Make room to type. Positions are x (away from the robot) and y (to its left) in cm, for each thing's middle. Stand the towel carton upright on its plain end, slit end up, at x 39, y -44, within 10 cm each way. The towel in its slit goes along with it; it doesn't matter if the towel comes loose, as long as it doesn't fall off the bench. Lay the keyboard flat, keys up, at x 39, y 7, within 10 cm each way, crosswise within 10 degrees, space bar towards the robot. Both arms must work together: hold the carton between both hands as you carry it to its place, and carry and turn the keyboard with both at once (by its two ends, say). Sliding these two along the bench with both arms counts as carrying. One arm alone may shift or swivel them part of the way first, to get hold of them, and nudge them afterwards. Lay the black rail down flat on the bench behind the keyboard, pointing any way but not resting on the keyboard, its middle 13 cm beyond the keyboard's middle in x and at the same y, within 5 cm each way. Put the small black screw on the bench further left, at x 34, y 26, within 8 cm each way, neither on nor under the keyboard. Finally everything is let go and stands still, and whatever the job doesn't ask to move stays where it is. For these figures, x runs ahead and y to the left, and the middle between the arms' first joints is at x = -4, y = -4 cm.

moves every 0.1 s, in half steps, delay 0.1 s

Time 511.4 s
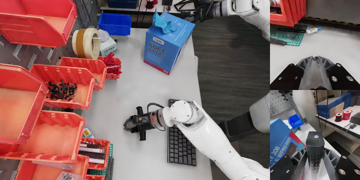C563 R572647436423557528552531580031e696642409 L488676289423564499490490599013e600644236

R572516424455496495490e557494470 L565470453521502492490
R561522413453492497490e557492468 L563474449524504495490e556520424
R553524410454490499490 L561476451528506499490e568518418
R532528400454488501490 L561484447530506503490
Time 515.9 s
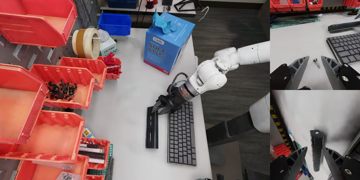C563 R526671304434570472574567494043e623657376 L557675230427564525532500595034e688628194

R536438514483494512500 L508428495
R523452512485494512500 L504440496e505478493
R511478505493496507500 L502468498e503474494
R504496504 L500492496
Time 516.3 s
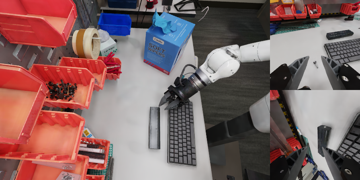C563 R531659307430561462568572490043e628659382 L558662230426563525532500595034e689627194

R502504500
R502504500
R502504502
R502504502
hold
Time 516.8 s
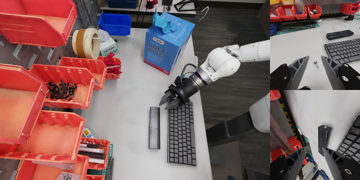C563 R532659307430560462568573490043e629659383 L558662230426563525532500595034e689626194

hold
hold
hold
hold
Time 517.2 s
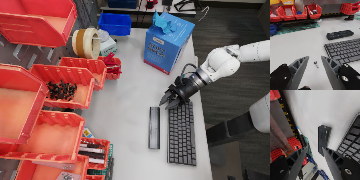C563 R532659307430560462568573490043e629659383 L558662230426563525532500595034e689626194

hold
hold
hold
hold
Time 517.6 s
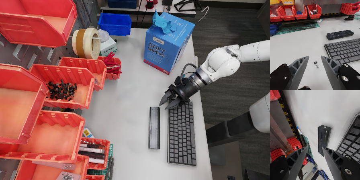C563 R532659307430560462568573490043e629659383 L558662230426563525532500595034e689626194

hold
hold
hold
hold
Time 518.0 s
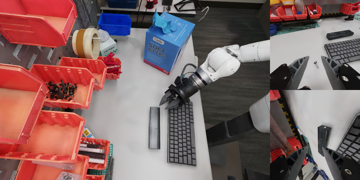C563 R532659307430560462568573490043e629659383 L558662230426563525532500595034e689626194

done
